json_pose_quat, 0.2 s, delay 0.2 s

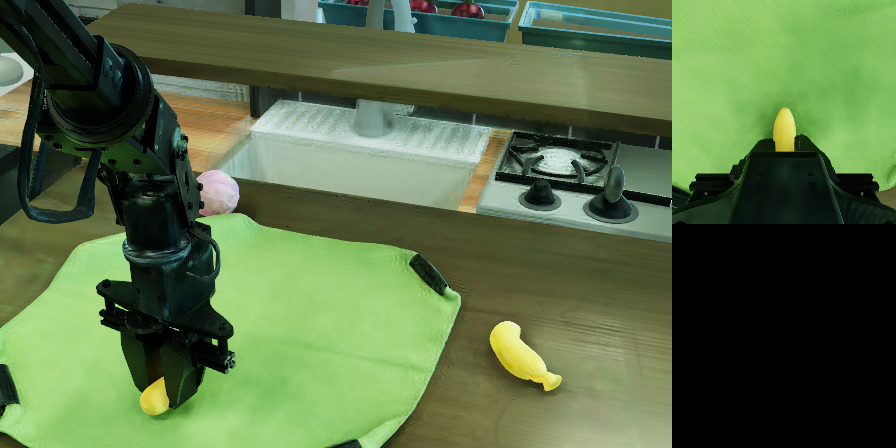R 271 61 19, 0 0 -100, -20 -98 0, 17. Camera -151 -199 404, 82 29 -49, 34 -94 0
{"arm": {"position": [0.271, 0.061, 0.019], "rotation": [0.002, 0.995, -0.102, -0.001], "gripper": 0.017}}

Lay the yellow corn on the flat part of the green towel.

{"arm": {"position": [0.270, 0.062, 0.019], "rotation": [0.002, 0.995, -0.103, -0.001], "gripper": 0.056}}
